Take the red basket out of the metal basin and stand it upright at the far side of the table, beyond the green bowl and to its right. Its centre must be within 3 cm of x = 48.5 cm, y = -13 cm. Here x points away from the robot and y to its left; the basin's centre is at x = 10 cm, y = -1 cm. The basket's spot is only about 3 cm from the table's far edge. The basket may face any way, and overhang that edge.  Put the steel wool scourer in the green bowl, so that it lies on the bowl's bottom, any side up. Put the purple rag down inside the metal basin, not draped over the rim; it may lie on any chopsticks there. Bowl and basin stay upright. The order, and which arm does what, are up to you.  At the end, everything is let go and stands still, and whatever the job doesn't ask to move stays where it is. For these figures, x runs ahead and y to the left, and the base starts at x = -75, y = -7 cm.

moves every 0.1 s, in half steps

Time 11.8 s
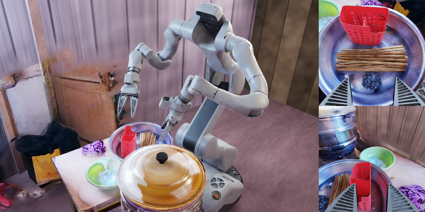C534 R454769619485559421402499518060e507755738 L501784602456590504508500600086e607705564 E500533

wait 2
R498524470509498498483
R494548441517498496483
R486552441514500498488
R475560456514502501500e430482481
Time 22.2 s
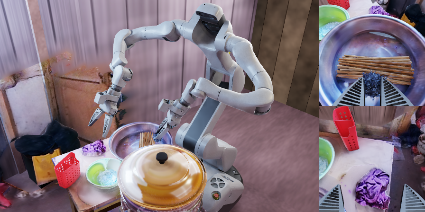C534 R415788612458582461432500573119e453716728 L495787601447585499498500600031e610700562 E500533

L454498463500490503500
L424494436498484504500
L406492420500480506500
L394490412498478507500
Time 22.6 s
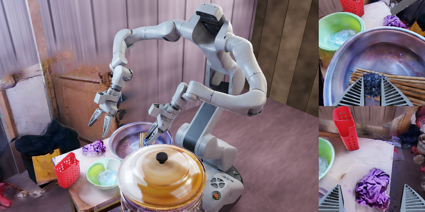C534 R415788612458582461432499573119e453716728 L480787588445583493486500599031e601701562 E500533

L393492413498478507500
L393492416500478506500
L394492417500478506500
L391494417497478505500
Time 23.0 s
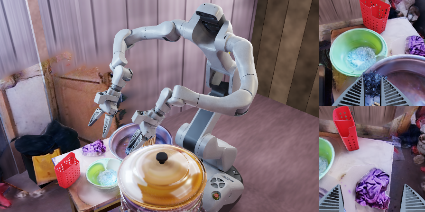C534 R415788612458582461432499573119e453716728 L460786570444581483470500596031e586702564 E500533

L391500420497478505500
L396528429498480504500
L402554436500480503500
L422580456501484502500
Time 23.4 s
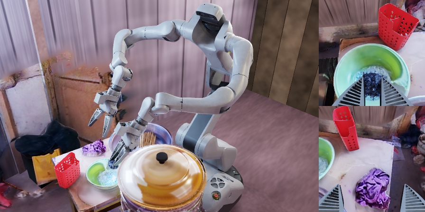C534 R415788612458582461432499573119e453716728 L441794555445579474457500590031e568702570 E500533

L435590471501486502500
L458582486500492500500
L476568497
L490536501500498500521e481516521
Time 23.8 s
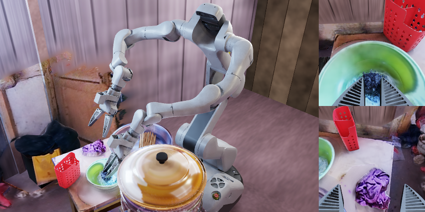C534 R415788612458582461432499573119e453716728 L433808552445578471453500588035e557705578 E500533

L498514501500498500521e495512510
L504508505502500499513
L506506500
L504504499
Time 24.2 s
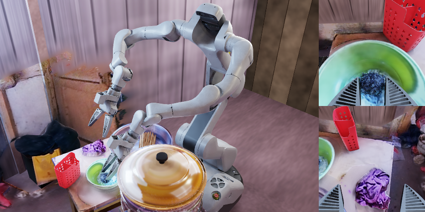C534 R415788612458582461432499573119e453716728 L432809552445578471453499588050e556706579 E500533

L504504499
L502502499
L502502499
hold
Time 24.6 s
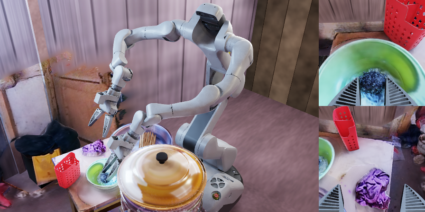C534 R415788612458582461432499573119e452716727 L433810552446579471453500588050e557706579 E500533

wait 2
R492518494503506497500 L511466506
R485536486506512492500 L523432512
R471538470508520488500 L547404520495504504500
R459536456508524488500 L566396527494508508500
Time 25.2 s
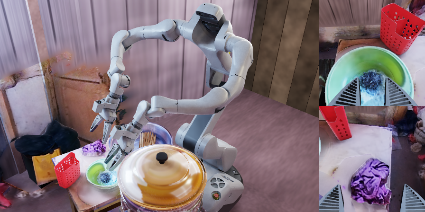C534 R413801612461588472439498579119e450715719 L438794556443577471454499589050e568706572 E500533

R455524449503518492500 L591414538494514511500
R470534460502512493500 L606430543492516512500e643528463
R493550482502506493500 L623456547494516508500e645524478
R503550492 L631480553497516503500
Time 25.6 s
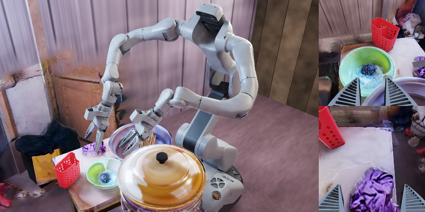C534 R407807606462589476446500584119e449715708 L458779566434571476465500594050e594708565 E500533

R504546499 L634490551498516501500
R504544502e501502489 L633488549498516501500
R504534502e498496491 L615494544500514500500
R496510493 L594496535500512500500
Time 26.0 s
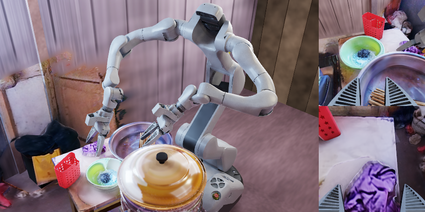C534 R407815606463590477446499584119e449716706 L480776576430570483476500597050e617703565 E500533

R501502492500502500479 L554500517e560484514
R504504499500500500479 L523502502e523500509
R503502500500500500487 L507508505
R503504503 L501504502
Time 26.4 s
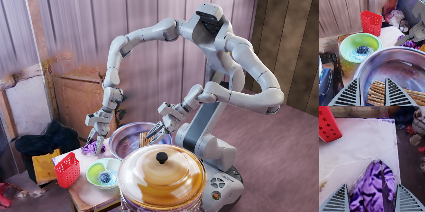C534 R407815605462590476446500584096e450716706 L485776577430570484478500597050e624701566 E500533

R503504503
R503504503
R503504503
R501500502502500499475
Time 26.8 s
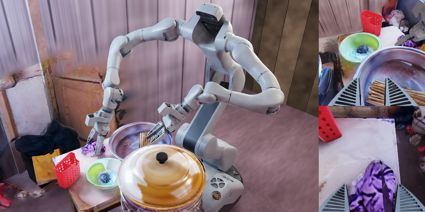C534 R407815605462590476446500584090e449716706 L485776577430570484478500597050e624702567 E500533

R501498502502500499475
R503498500500500500460
R503498503500500500460e494488500
R503500503502500499460e494488500
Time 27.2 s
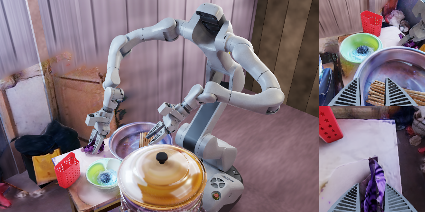C534 R407814605462589476446500584048e449715706 L485776577430570484478500597050e624702567 E500533

R500502503502500499460
R501504502502500499460
R503504503502500499460
R503476503
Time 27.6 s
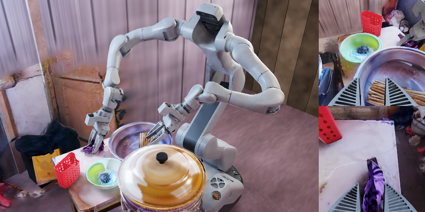C534 R407813605462589477446499584043e449714707 L485776577430570484478500597050e624702567 E500533

R504446502500498497490
R503410497494482505462
R498384494486466515463
R497376500482456519463
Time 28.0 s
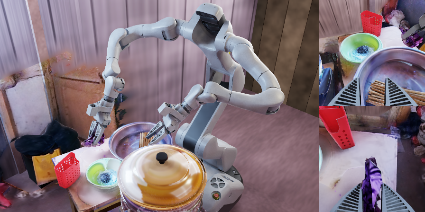C534 R409797605462586466433500574037e447707716 L485776577430570484478500597050e624702567 E500533

R494374502480452520490
R492392507483460517490
R492412509485468513490
R494450505491484505490
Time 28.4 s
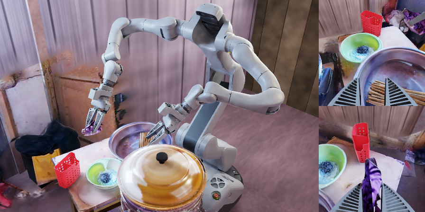C534 R408779605465577447416500554037e448700731 L485776577430570484478500597050e624702567 E500533

R492480507
R499490498
R499492496
R499492496
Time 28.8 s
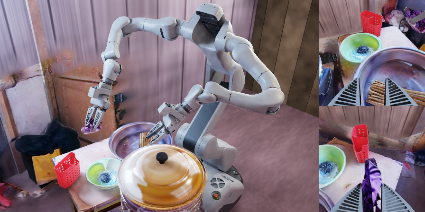C534 R408778606465577446416500554037e449699733 L485776577430570484478500597050e624702567 E500533

R499492496
R500496497
hold
hold
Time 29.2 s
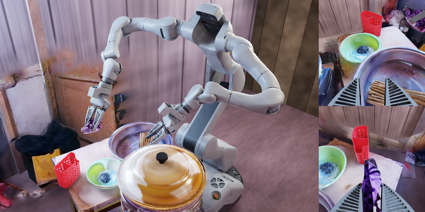C534 R408777606466577446416500554036e448699733 L485776577430570484478500597050e624702567 E500533

hold
hold
hold
hold
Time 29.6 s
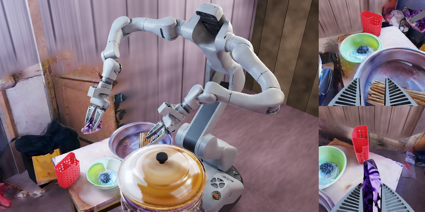C534 R408777606466577446416500554035e449699733 L485776577430570484478500597050e624702567 E500533

hold
R536498498497490503490
R571496497495480504490
R610498495493472504490
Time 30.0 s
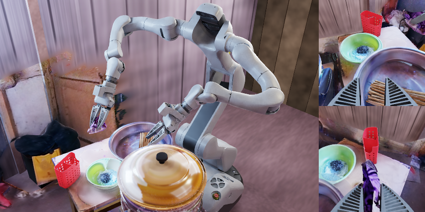C534 R417775604470574440411500545032e450698736 L485776577430570484478500597050e624702567 E500533

R632502497493466504490
R648508499493462504490
R646508495497464503490
R591508501494478500490
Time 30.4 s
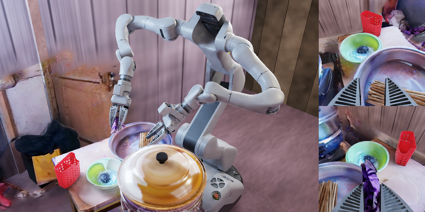C534 R443774602483571432403498523031e453699742 L485776577430570484478500597050e624702567 E500533

R578542504496482498490e522552523
R595574505497478500490e527574519
R611644521506480495490e532602507
R611692528515486490490e535620491
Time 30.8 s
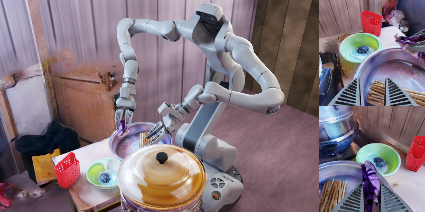C534 R452781599487569429401496514031e455706742 L485776577430570484478500597050e624702567 E500533

R582680527515494490490e536606490
R552634524509498489490
R517556507502500496540
R510522502500500497540
